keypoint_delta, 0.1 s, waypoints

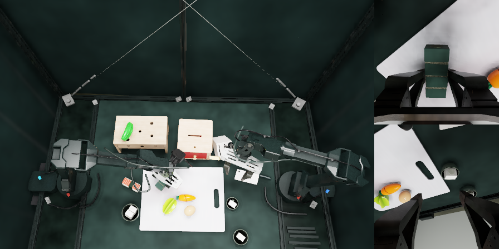R 189 1151 305, -13 94 -31, 92 0 -39, 54. L -92 1267 311, -4 100 0, 80 3 -60, 34. Camera 1300, 0 91 41, 100 0 0

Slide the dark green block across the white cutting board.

R500500499496500504504500499 L467504502492499503518501497
